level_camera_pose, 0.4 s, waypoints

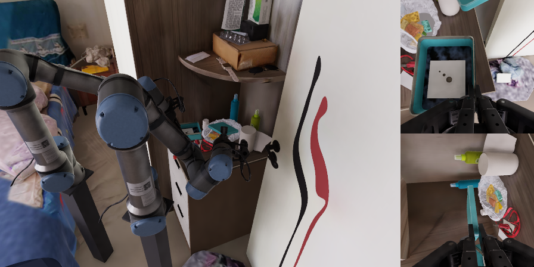R 101 697 863, 12 31 94, -5 95 -30, 9. L -80 744 921, 45 89 9, 20 -1 -98, 3. Camera 957, 0 62 78, 100 0 0
R525674466512531594495595470009 L480686480545589509520499402003

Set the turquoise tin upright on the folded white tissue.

R514631466505515599498599485000 L478643483546589502504500400000
